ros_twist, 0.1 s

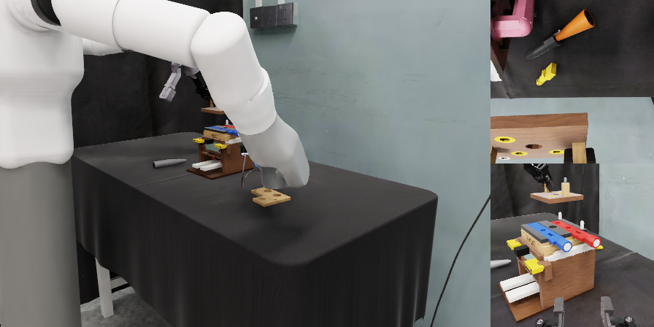R 475 -171 128, 50 87 -2, 87 -50 2, 35. L 609 203 198, 58 5 -81, -9 100 0, 12. Camera -209 -975 360, 61 75 -26, 77 -63 -1

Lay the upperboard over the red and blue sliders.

right_twist: {linear: {x: 0.000, y: 0.000, z: 0.000}, angular: {x: 0.00, y: 0.00, z: 0.00}}
right_gripper: {position: 0.035}
left_twist: {linear: {x: -0.137, y: -0.223, z: 0.043}, angular: {x: 0.00, y: 0.00, z: 0.00}}
left_gripper: {position: 0.000}
